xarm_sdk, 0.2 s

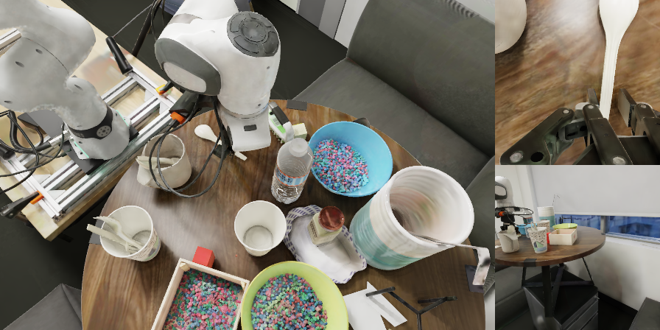R 400 157 19, -13 -2 -99, -19 98 1, 27. Camera 660 -93 651, -30 34 -89, 74 67 1
arm.set_servo_cartesian([399.6, 157.0, 19.1, 179.5, -7.5, -169.1])
arm.set_gripper_position(263)

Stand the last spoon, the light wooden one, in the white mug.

arm.set_servo_cartesian([400.0, 156.6, 12.2, 180.0, -5.7, -168.6])
arm.set_gripper_position(267)
